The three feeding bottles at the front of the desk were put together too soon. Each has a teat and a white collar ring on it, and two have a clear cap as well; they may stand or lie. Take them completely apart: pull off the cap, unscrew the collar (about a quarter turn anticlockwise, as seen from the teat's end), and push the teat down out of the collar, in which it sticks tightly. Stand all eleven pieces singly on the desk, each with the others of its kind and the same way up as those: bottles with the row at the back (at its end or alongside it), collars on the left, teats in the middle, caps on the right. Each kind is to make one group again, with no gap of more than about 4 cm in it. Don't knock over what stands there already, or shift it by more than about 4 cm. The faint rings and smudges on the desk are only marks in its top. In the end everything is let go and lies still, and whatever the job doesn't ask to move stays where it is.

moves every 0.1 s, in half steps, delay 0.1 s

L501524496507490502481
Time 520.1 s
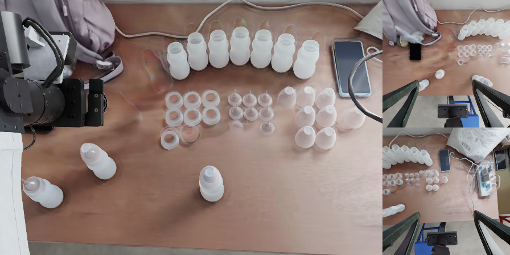C564 R573635317502590544600502490098 L436634326501588547600502494098

L501548489512480505481
L501578475523464506491
L498594465529450508500
L493612456534438509500
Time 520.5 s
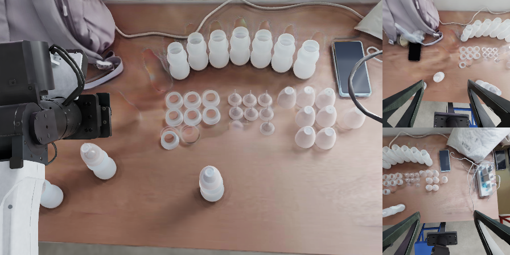C564 R573635317502590544600502490098 L440650324492581558600506507080

L486620458534430509500
L477624459536422510500
L472620460539418512500
L468612463543416512500
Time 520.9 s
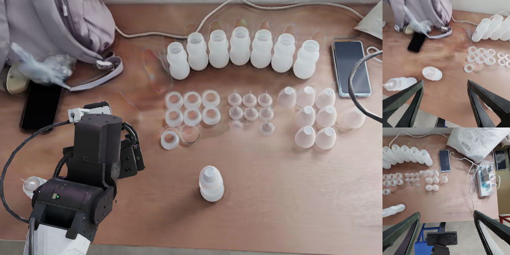C564 R573635317502590544600502490098 L442673318473573563595509530080

L465602466549416511500
L465574475551424510500
L469558478548434507500
L475516493542454502500
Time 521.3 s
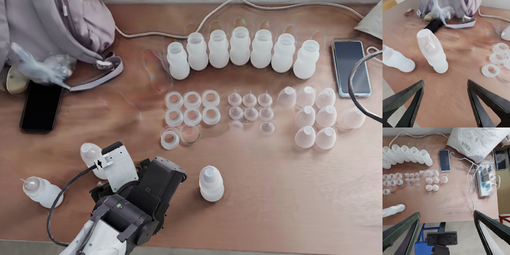C564 R573635317502590544600502490098 L440693312446561558579512560080

L484490503537472498500
L490480509528484496500
L495486506516492499500
L497490503511494501500
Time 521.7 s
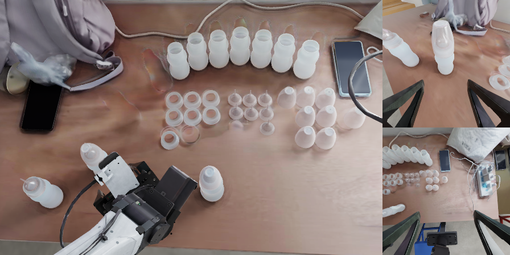C564 R573635317502590544600502490098 L438693313441555559572503569080

L497490503509496502500
L497492503506498500500
L498496501
hold
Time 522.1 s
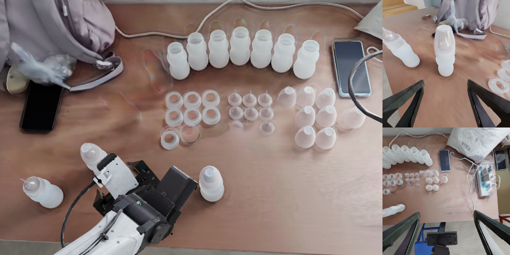C564 R573635317502590544600502490098 L438692313440553560571501570080

hold
hold
hold
hold
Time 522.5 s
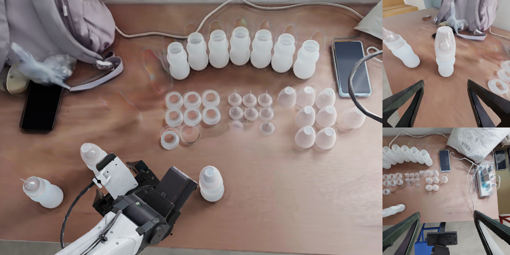C564 R573635317502590544600502490098 L438692313440552560571501571080

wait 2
L489510514509500510500
L476518526518500520500
L461524522513498531500
L450524513506496540500
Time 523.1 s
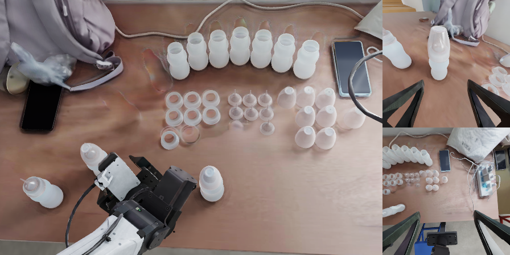C564 R573635317502590544600502490098 L438694319440543568571488570080

L455520509499494540500
L457520504493494540500
L460520506492492536500
L462522505491490534500
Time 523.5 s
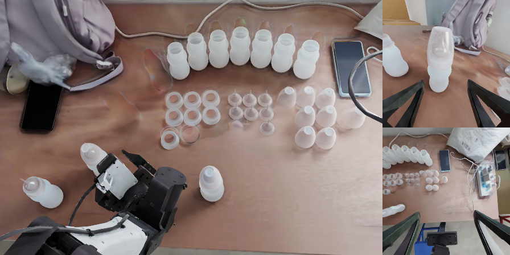C564 R573635317502590544600502490098 L432696324433526569569487571080

L462528505487486533500
L462530507487482533500
L466526506490474530500
L471522507494468531500
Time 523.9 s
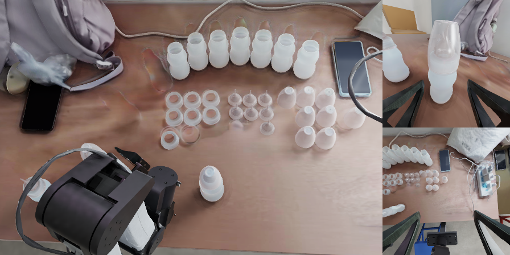C564 R573635317502590544600502490098 L427700325424517563563495578080

L482506509500476521500
L484506503494484514500
L489500499494492508500
L493502504497494505500
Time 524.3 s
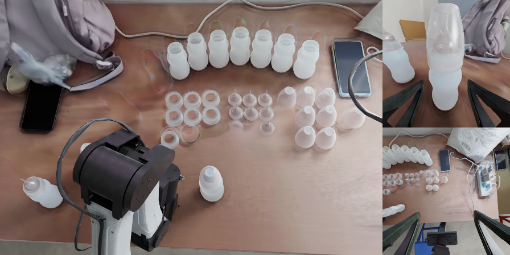C564 R573635317502590544600502490098 L425700325419511557557498582080

L495504506
L495506506
L497506503
L499504502
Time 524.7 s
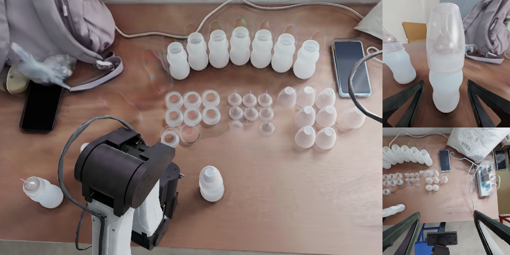C564 R573635317502590544600502490098 L425701326417510555556500583080

hold
hold
hold
hold
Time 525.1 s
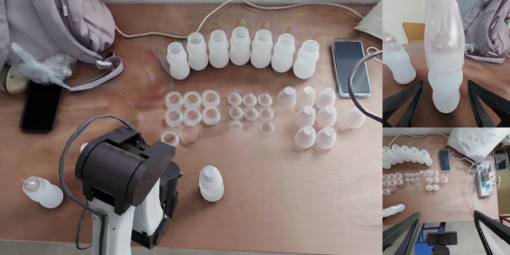C564 R573635317502590544600502490098 L425701326417510555556500583080

R474508505502484499472 L500500500499502498460
R448516513504466501472 L500500500499502498460
R405524524509440502486 L500500500499502498460
R371524528516418504500 L502500499499502498460
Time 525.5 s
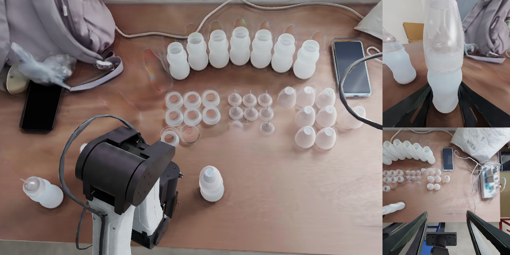C564 R567639320497590543600502503071 L425701326417510555555500583045

R348526528518404505500 L506474507499506496460
R343528525518398505500 L508450514498508494460
R340530524516396506500 L532448547493532483490
R341534526516394506500 L556460575486554475490
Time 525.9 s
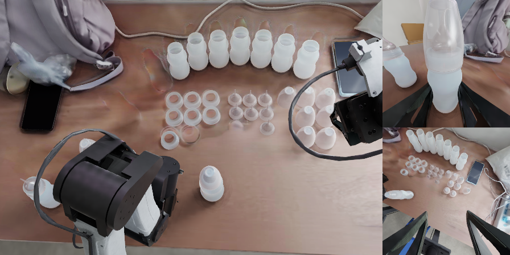C564 R539646326471586541582500557071 L426695329422516560561503579045

R339542528514392506500 L583476592480578475490
R340540524514392506500 L607480600478592475490
R342536523515392508500 L625476591478604483490
R343522527519394509500 L638466580483610486490
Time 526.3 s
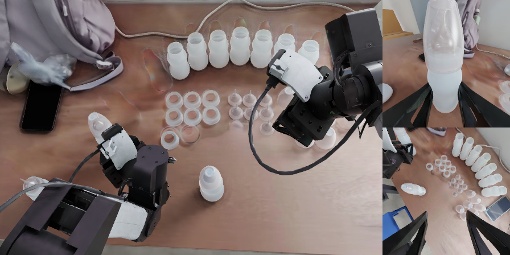C564 R515658330453586519541502591071 L439692340454533583588502548045

R365500529524408512500 L647454561491614492490
R386490523525422514500 L653444545499616496490
R429480515519450513500 L652436522507616502490
R460476506514470511500 L650430506512616505490
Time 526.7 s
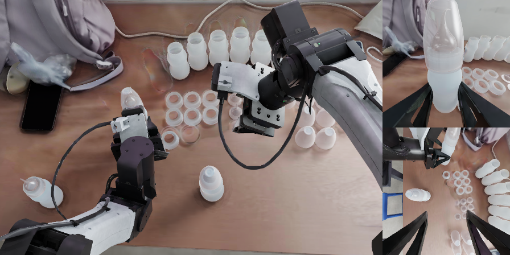C564 R500661334446584508507495600071 L457686345502538593600500498045

R478472502509484510500 L644424485517616508490
R482474501507488508500 L637418470523616508490
R484476501505492509500 L630414451532616509490
R484478501505492509500 L619416438538616508490
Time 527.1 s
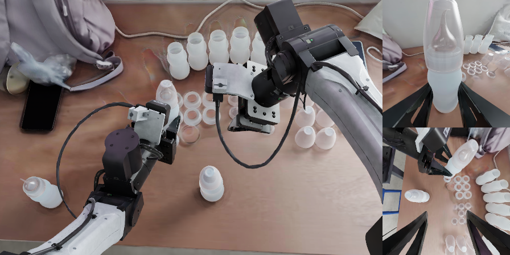C564 R499660334444583508503493600071 L474678341548533581585505448045

R485482500502494508500 L604430428540614509490
R489488499 L591440421543614510490
R494496500 L564496450531592514490
L539552482518570518490
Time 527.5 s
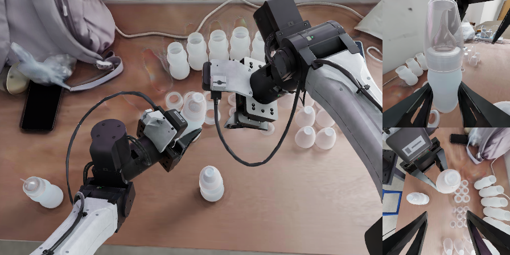C564 R497658334441581507501492600071 L484677334579530554552516416045

L514584506504540520490
L501578518501520518490
L501534516507510510490
L503506512510508505490
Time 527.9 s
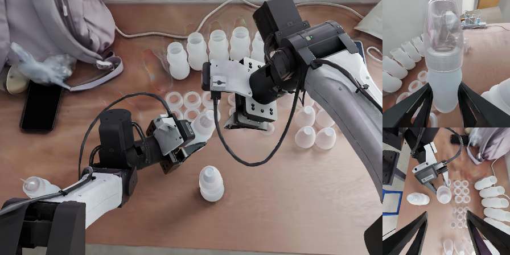C564 R497658334441581507501492600071 L483690335580539545542516411045

L505488509511506501490
L505486509508504500490
L505486509506504498490
L503486510506504498490
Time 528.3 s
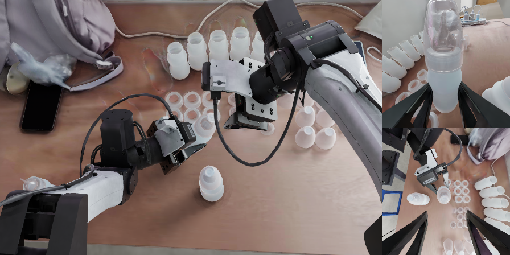C564 R497658334441581507501492600071 L483690335581539545541519411045

L504490507506504498490
L502496501
L504498499
L504496499
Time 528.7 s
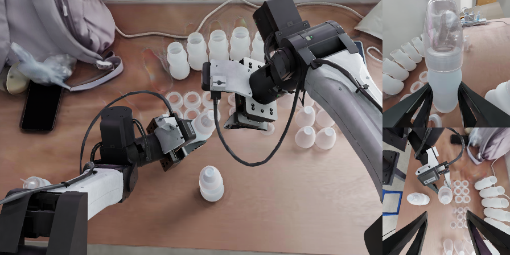C564 R497658334441581507501492600071 L484689336581538545540520411045

hold
hold
hold
hold
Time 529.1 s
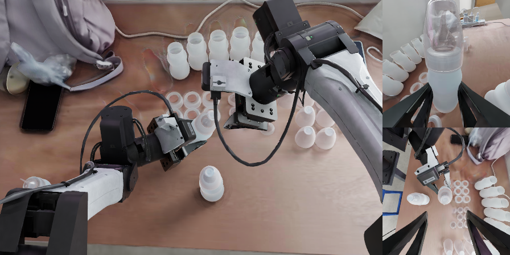C564 R497658334441581507501492600071 L484689336582537544539521410045

hold
R485520500501502498494
R471542500501502498493
R460564497
R464582490490504495500
R469580493490506493500
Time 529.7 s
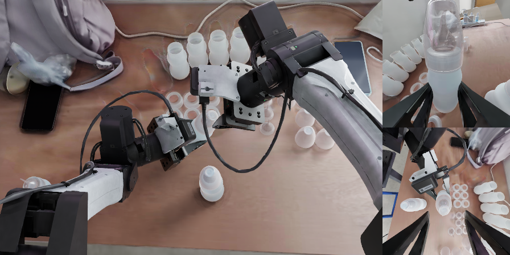C564 R490663335440580509499488599065 L484689336582537544539521410045

R476574495490506495500
R488552495492506494500
R502536493492506494500
R507524494494506495500
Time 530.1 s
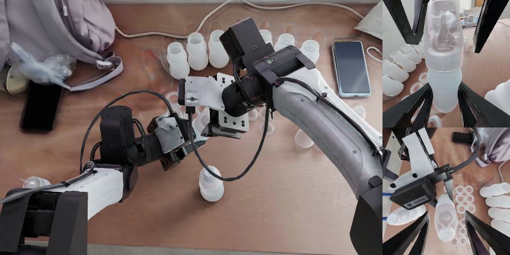C564 R486669335441581507500491600065 L484689336582537544539521410045

R507522494497504497500
R507520494
R507520494
R505512494
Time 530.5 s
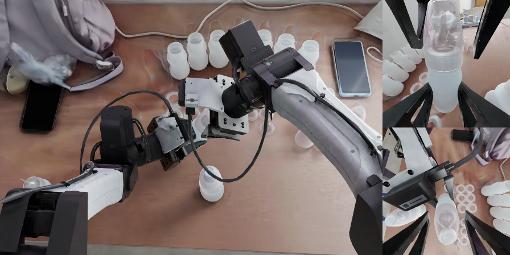C564 R487672334442581507501493600065 L484689336582537544539521410045

R503506497
hold
R502496499
R500494500
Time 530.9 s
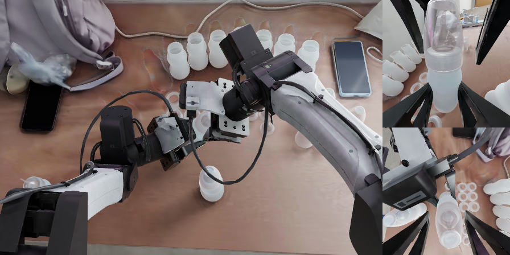C564 R487673334443582507502493600065 L484689336582537544539521410045

R500494500
R500494500
R500494500
R500494500
R500494500
R500494500
R500494500
R500494500
R500496500
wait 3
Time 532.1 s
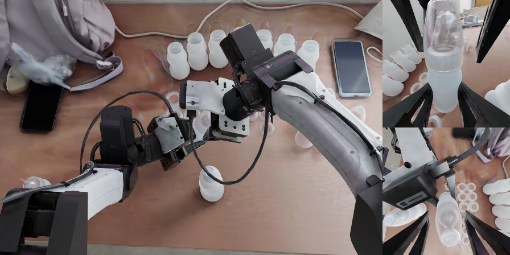C564 R487672334443582507502492600065 L484689336582537544539521410045

hold
R500500500500500500460
R500500500500500500460
R499500498498500501460
R499500496498500501460
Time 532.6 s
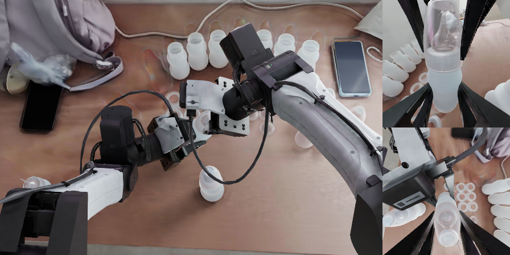C564 R487672335443582508502492600043 L484689336582537544539521410045

R504478493498500501460
R507454490498500501460
R509428489
R508410491 L493504506
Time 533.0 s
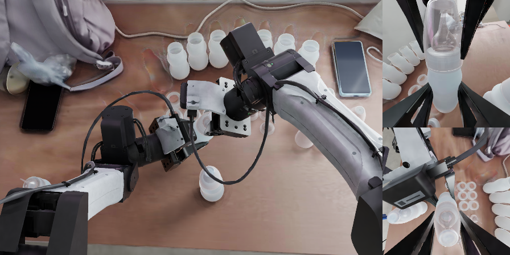C564 R489670333446584505502495600043 L486687334585533540535521409045

R507394496506498507490 L486510510497490505490
R507382496507498510490 L481520512495486510490
R515364495508496514490 L473534514491480513490
R524350495509496516490 L467552514488476516490
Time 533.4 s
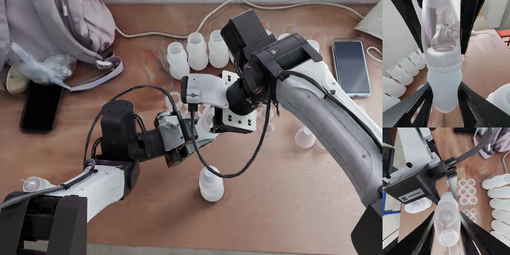C564 R492657330449586504503497600043 L488682335587530539533523408045

R551402497505522515490 L461566516487472519490
R574484505502548506490 L479540498490486509490
R602560501486576494490 L493520492495498504490
R615598502475590485490 L499506490
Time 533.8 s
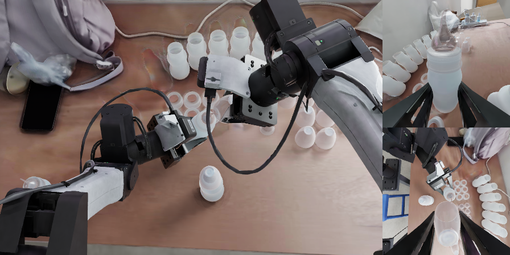C564 R501651329446583516519494598043 L484689337580538546541521411045

R624610503472600481490 L504500491
R628610504472604481490 L504498493
R632606503474608483490 L504496493
R634604502476608482490 L505494494
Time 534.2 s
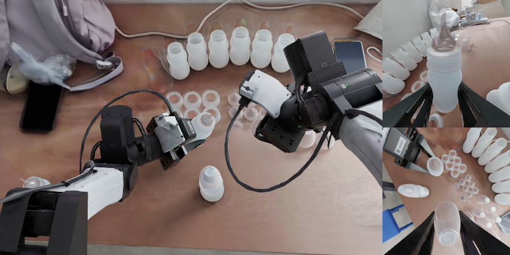C564 R519669327463589526563503578043 L483689337580538546541521411045

R634604500478608481490 L505496494
R635604498477608480490 L503496497
R618602499480596481490
R602600499484584482490
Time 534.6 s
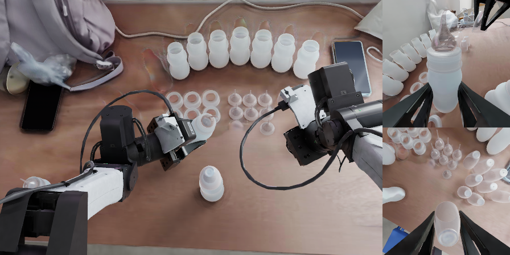C564 R539687326487595530595503532043 L484689336582537544539520410045

R571604500488556487490
R551612497489534491490
R536596496490518493490
R527578492490512493490
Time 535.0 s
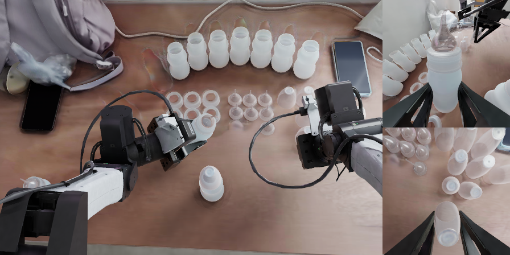C564 R544701326493596529599502516043 L484689336582537544539520410045

R522554496494508493490
R520544498494508493490
R520532498494506493490
R520526496494506493490
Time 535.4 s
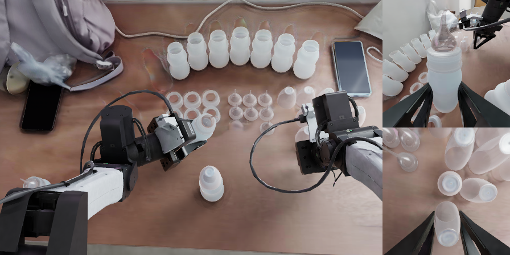C564 R544705326494596528599502515043 L484689336582537544539520410045

R520520498494506493490
R520518498496506493490
R518518499496506493490
R518518499496506493490
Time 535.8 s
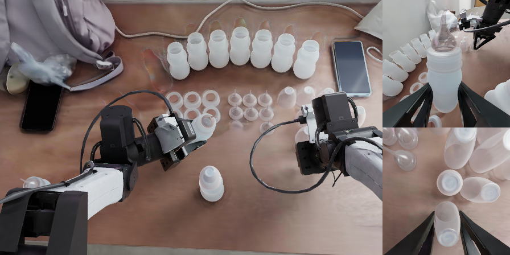C564 R544706326495596528599501515043 L484689336582537544539520410045

R516516499496504495490
R512510499
R506504500
hold
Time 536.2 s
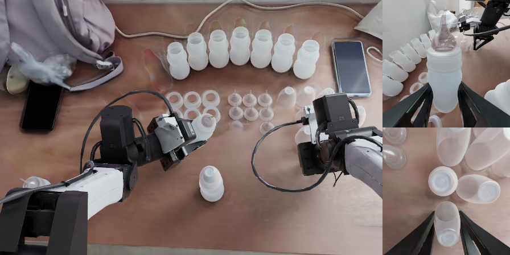C564 R546708326497596526599499513043 L484689336582537544539520410045

hold
hold
R500500500500500500517
R500500500500500500517
R500466500500500500514
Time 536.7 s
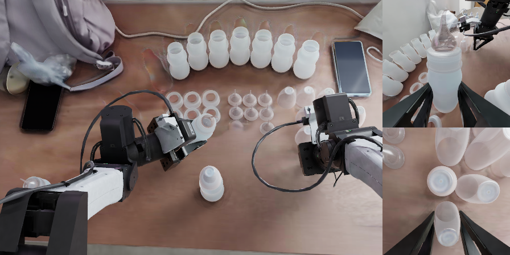C564 R546708326498596526599499513057 L484689336582537544539520410045

R500434500
R488392510505492503500
R473356537519486507500
R432356545529456514500
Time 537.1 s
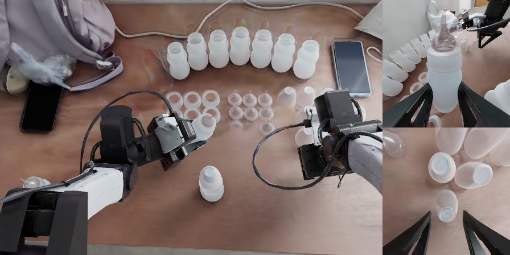C564 R546696324497597523599499515058 L484689336582537544539520410045

R393374540531428520500
R360388529528406523500
R349390524526398526500
R345386520529394527500
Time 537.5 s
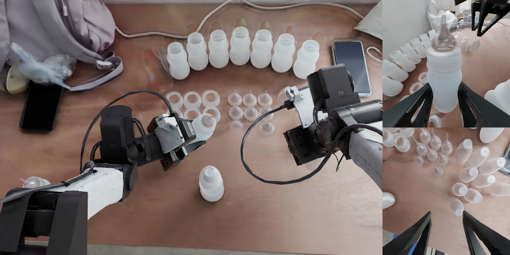C564 R531682329481594529588503548058 L484689336582537544539520410045

R344390517527392528500
R345398510525390528500
R346400508525390528500
R359432504522410527500
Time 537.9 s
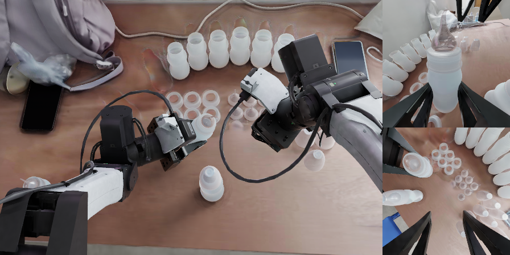C564 R508668333455587520547504588058 L484689336582537544539520410045

R371460502521428523500
R394500500513454517500
R406520505510472514500
R423526502503484510500
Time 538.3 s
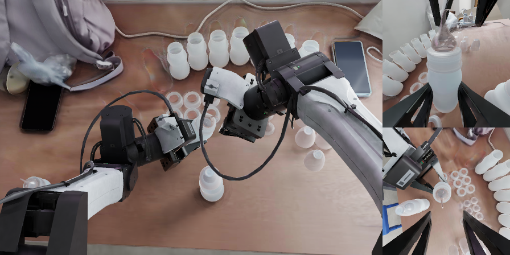C564 R494669336446583517528499596058 L484689336582537544539520410045

R435532492498490507500
R456524486495494506500
R472512483493496504500
R482504482495496504500
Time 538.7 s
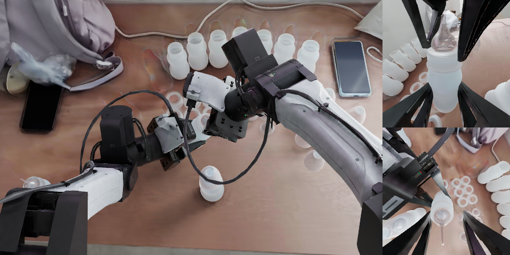C564 R488673337445582516525498597058 L484689336581538544540520410045

R483500484495496504500
R483500484495496504500
R483498484495496504500
R483498486497496503500
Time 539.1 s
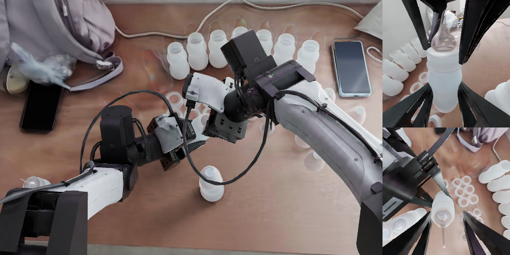C564 R487674336445582516525498597058 L484689336581538544540520410045

R488498489
R494500493
hold
hold
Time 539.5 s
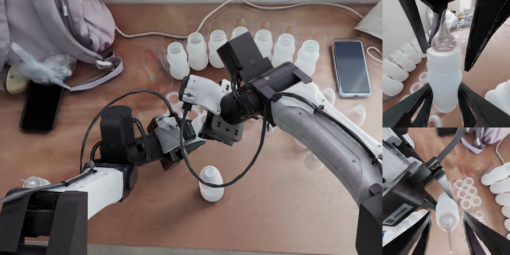C564 R486673335443581514524500597058 L484689336581538544540520410045

hold
hold
R500500500500500500460
R500500500500500500460
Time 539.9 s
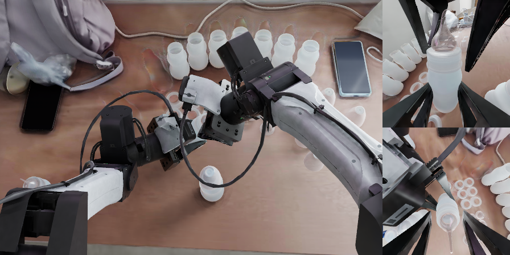C564 R486673335443581514524499597038 L484689336581538544539520410045

R499500498498498501463
R499500496498498501464 L501498502
R499500496504484499464 L500498500498506501490
R499500496510470499490 L500498500494514502490
